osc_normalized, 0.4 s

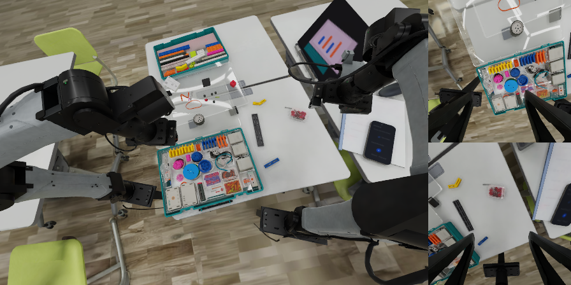R 346 -338 196, 19 2 -98, -7 -100 -3, 87. L 175 133 208, 21 2 -98, 15 -99 1, 83. Camera 32 -94 618, 34 15 -93, 18 -98 -10

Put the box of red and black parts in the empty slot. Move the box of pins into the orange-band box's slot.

[0.102, 0.017, -0.139, 0.008, 0.084, -0.030, -0.76, -0.138, -0.302, -0.127, -0.001, 0.086, 0.073, -0.67]
